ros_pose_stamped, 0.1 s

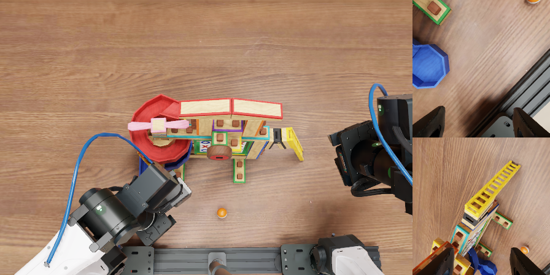R 200 -210 304, 42 16 -89, -83 -33 -45, 44. L 99 134 145, 9 -19 -98, -77 -64 5, 53. Camera 26 42 910, 31 -2 -95, -1 -100 2
right_pose: {position: {x: 0.1999, y: -0.2096, z: 0.3036}, orientation: {x: -0.806, y: 0.546, z: -0.134, w: 0.187}}
right_gripper: {position: 0.0441}
left_pose: {position: {x: 0.0988, y: 0.1343, z: 0.1451}, orientation: {x: 0.902, y: -0.418, z: 0.081, w: 0.067}}
left_gripper: {position: 0.0528}

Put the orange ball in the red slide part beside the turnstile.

right_pose: {position: {x: 0.2205, y: -0.2313, z: 0.3118}, orientation: {x: -0.843, y: 0.476, z: -0.177, w: 0.177}}
right_gripper: {position: 0.0446}
left_pose: {position: {x: 0.0827, y: 0.1176, z: 0.1314}, orientation: {x: 0.878, y: -0.465, z: 0.089, w: 0.076}}
left_gripper: {position: 0.0532}
